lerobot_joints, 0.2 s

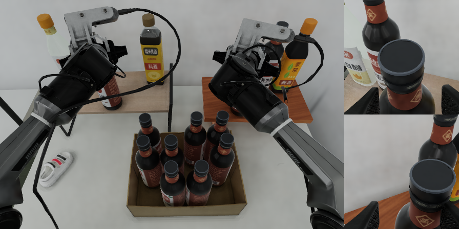R joints 34 101 -105 -58 67 69, 456 -172 347, 82 -36 -44, -41 -91 -2, 50. L joints -32 94 -101 52 61 -58, 454 212 370, 82 32 -48, 36 -93 -2, 51. Camera -1 -3 708, 61 4 -79, 2 -100 -4
{"right_j1.pos": 33.9, "right_j2.pos": 101.5, "right_j3.pos": -105.3, "right_j4.pos": -57.7, "right_j5.pos": 67.3, "right_j6.pos": 68.7, "right_grip.pos": 53, "left_j1.pos": -31.8, "left_j2.pos": 94.4, "left_j3.pos": -100.8, "left_j4.pos": 51.8, "left_j5.pos": 60.8, "left_j6.pos": -58.3, "left_grip.pos": 54}

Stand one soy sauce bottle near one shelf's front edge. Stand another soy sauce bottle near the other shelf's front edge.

{"right_j1.pos": 34.5, "right_j2.pos": 98.7, "right_j3.pos": -104.8, "right_j4.pos": -62.3, "right_j5.pos": 68.2, "right_j6.pos": 69.0, "right_grip.pos": 54, "left_j1.pos": -32.0, "left_j2.pos": 91.6, "left_j3.pos": -99.8, "left_j4.pos": 57.3, "left_j5.pos": 60.3, "left_j6.pos": -59.2, "left_grip.pos": 55}
